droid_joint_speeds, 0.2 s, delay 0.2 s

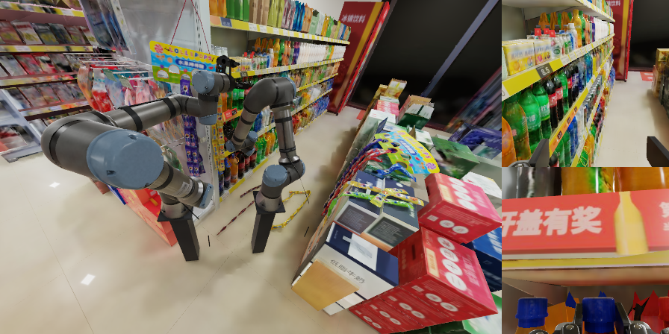R joints -60 -117 -128 -91 249 -172, 562 33 795, 57 74 37, 79 -61 0, 32. L joints -116 -58 -127 -7 85 1, 334 -84 1139, 84 -50 -19, -51 -86 0, 88. Camera -576 3 1346, 75 -17 -63, -14 -99 9

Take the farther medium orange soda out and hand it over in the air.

[-0.02, 0.11, -0.06, -0.05, -0.02, 0.01, 1.00, 0.00, 0.00, 0.00, 0.00, 0.00, 0.00, 0.00]
